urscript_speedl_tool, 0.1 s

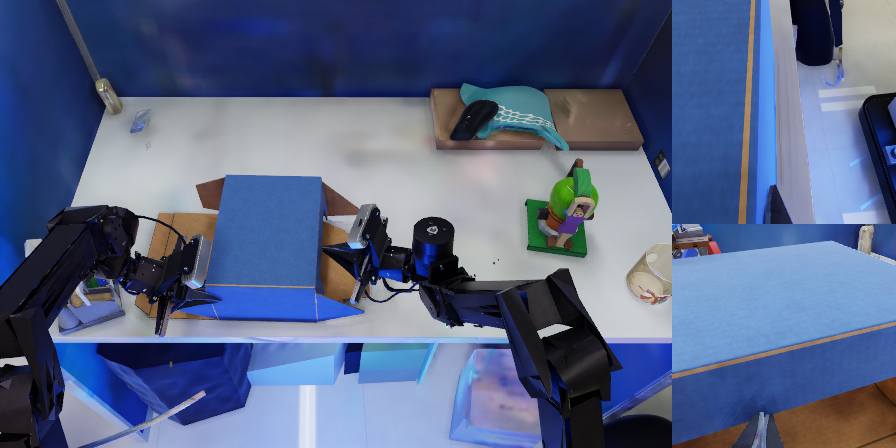R -12 762 475, -94 15 32, 32 1 95, 0. L -192 767 388, 81 59 -3, -3 0 -100, 2. Camera 854, 0 82 57, 100 0 0

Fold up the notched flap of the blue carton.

speedl(in_tool([-0.042, 0.065, -0.103, 0.01, -0.27, 0.01]), a=5) # right
rq_move(255) # right
speedl(in_tool([0.004, 0.003, 0.005, -0.02, 0.01, -0.04]), a=5) # left
rq_move(255) # left
